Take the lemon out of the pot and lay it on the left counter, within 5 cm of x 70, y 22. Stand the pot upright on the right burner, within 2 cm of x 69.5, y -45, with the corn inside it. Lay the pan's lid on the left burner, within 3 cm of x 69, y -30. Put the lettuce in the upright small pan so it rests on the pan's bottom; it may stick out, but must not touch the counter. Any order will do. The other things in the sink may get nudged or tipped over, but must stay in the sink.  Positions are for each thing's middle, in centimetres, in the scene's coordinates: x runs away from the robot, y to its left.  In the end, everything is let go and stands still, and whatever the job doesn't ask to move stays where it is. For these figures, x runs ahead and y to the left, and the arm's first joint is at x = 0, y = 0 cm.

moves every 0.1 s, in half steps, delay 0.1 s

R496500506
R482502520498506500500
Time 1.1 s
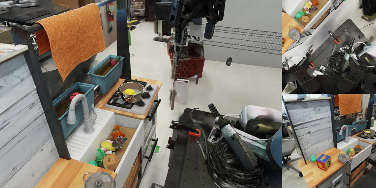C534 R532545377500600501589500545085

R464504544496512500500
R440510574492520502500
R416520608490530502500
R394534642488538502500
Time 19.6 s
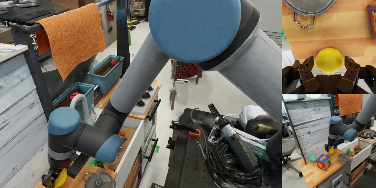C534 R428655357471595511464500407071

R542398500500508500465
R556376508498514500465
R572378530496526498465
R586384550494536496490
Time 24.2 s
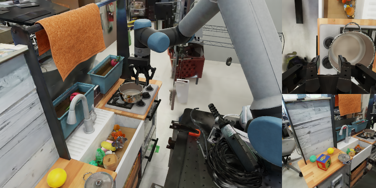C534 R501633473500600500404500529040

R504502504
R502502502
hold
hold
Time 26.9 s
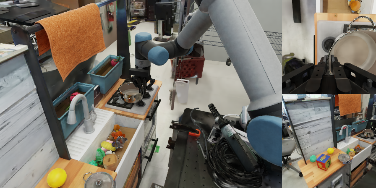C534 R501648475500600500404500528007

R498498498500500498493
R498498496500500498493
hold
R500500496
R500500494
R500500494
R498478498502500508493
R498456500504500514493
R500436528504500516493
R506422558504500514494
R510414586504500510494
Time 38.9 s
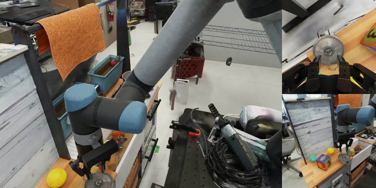C534 R462642351501600500422500438034

R502532500
R502538500
R502542500
R502542500
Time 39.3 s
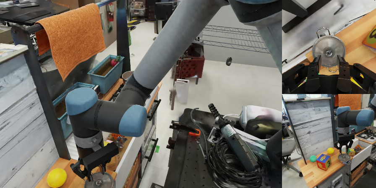C534 R462646351501600500422501438034

R502544500
R502546500
R500542500
R500532500
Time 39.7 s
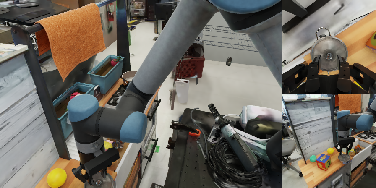C534 R462651351501600500422501438034

R500520500
R500512500
R498506500
R498502500500500502466
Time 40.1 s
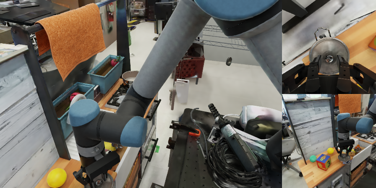C534 R462654351501600500422501438034

R498502500500500502466
R498500500500500502466
hold
R502500500500500500474
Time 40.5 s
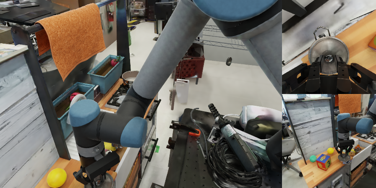C534 R462654351500600500422500438026

R504502498500500498483
R504502498500500498483
R504502498500500498483
R504500498
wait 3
R504472508
R506446516
R510422548
R514408576
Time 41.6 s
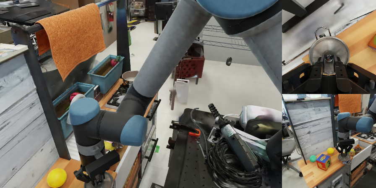C534 R462652352500600500422500438017

R512424568
R510444554
R506464532
R502478516
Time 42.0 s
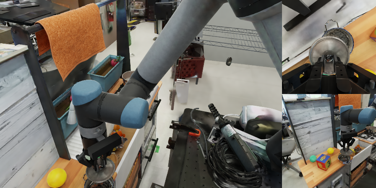C534 R464644359501600500422500438017

R502486508
R500490504
R500492502
R500496502
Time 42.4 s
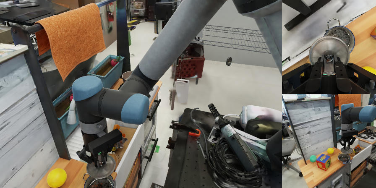C534 R464642361501600500422500438017

hold
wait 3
R494502522
R482504588
R470504688
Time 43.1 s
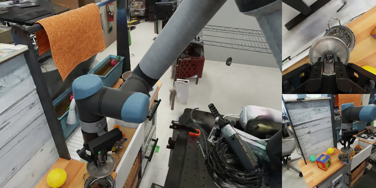C534 R464641362500600500422501438017

R470508802
R478508768
R488508708
R510508764
